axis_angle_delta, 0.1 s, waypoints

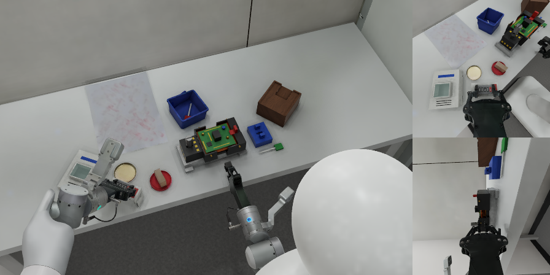R 455 14 58, 100 4 0, 0 0 -100, 11. L 474 313 76, 49 -40 -78, -62 -78 1, 42. Camera -76 235 1119, 51 -15 -84, -28 -96 0

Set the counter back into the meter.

right position: 0.0 0.0 0.0; rotation: -0.23 0.20 0.95 0.9; gripper: 1.1
left position: 1.3 -2.3 3.4; rotation: -0.04 -0.17 -0.99 6.2; gripper: 0.0
